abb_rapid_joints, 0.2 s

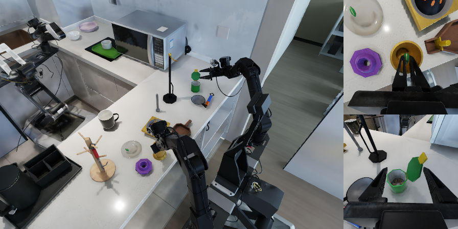R joints -33 133 -75 -35 61 -19, 508 -481 124, 83 51 -23, 51 -86 -6, 74. L joints -26 110 -64 8 -2 -7, 376 145 92, 47 -26 -84, -35 -93 9, 10. Camera -49 611 996, 41 -55 -73, -80 -60 1
T_ROB_R: MoveAbsJ [-33.3,133.2,-75.0,-34.9,61.0,-18.9], vmax, fine, tool0;
T_ROB_R: g_MoveTo 73.9;
T_ROB_L: MoveAbsJ [-26.2,110.4,-64.4,8.4,-1.6,-7.0], vmax, fine, tool0;
T_ROB_L: g_MoveTo 10.0;

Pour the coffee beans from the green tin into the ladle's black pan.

T_ROB_R: MoveAbsJ [-34.9,133.2,-71.8,-29.7,62.5,-27.5], vmax, fine, tool0;
T_ROB_R: g_MoveTo 90.0;
T_ROB_L: g_MoveTo 7.6;
